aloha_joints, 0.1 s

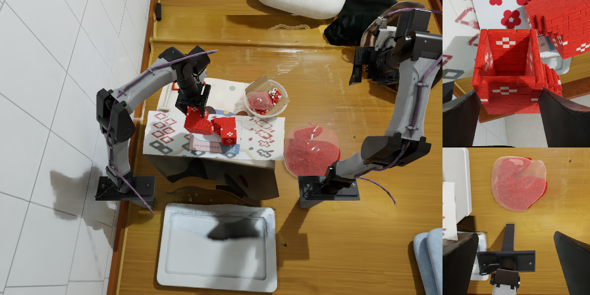R joints -12 85 110 -88 -6 -9, 271 -445 304, 46 1 -89, -1 -100 -2, 87. L joints -43 114 109 -80 8 -30, 243 121 156, -2 -17 -99, -22 -96 17, 62. Camera -240 6 991, 38 2 -92, 0 -100 -2
[-0.744, 1.988, 1.904, -1.391, 0.142, -0.528, 0.72, -0.209, 1.486, 1.926, -1.536, -0.102, -0.165, 1.00]

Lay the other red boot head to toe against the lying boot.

[-0.749, 2.037, 1.837, -1.366, 0.101, -0.634, 0.52, -0.209, 1.486, 1.926, -1.536, -0.102, -0.165, 1.00]
